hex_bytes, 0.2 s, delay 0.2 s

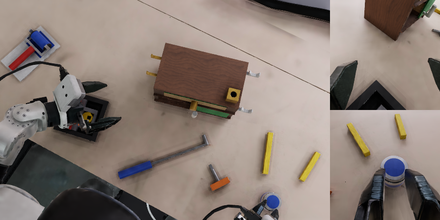R 206 791 -48, 57 50 65, 75 0 -66, 25. L -118 779 169, 88 39 28, 40 -27 -87, 82. Camera 832, 0 98 19, 100 0 0

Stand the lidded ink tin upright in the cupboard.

7FF8047FC800800800B65800800800800800800000
